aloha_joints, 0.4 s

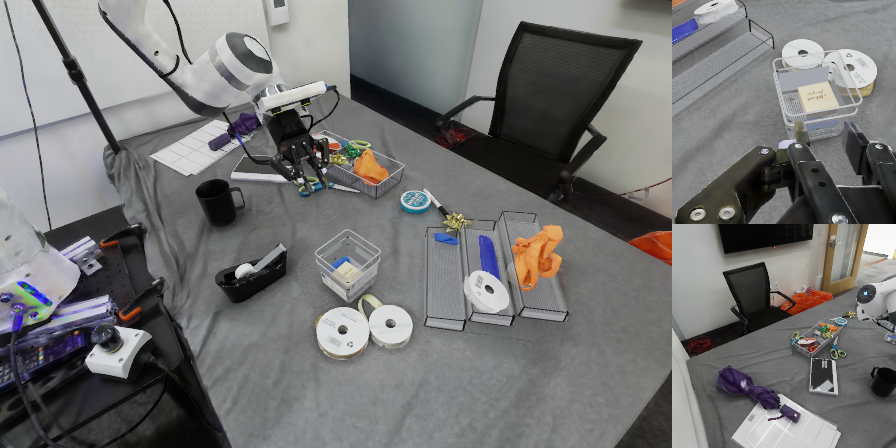R joints 4 24 -7 -120 -63 122 -44, 552 -198 184, -3 -80 -60, -100 5 -2, 32. Camera 266 -730 624, 39 63 -68, 82 -57 -5
[0.071, 0.415, -0.123, -2.087, -1.107, 2.124, -0.775, 0.36]

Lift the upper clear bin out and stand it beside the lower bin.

[0.064, 0.489, -0.161, -2.067, -1.272, 2.198, -0.785, 0.36]
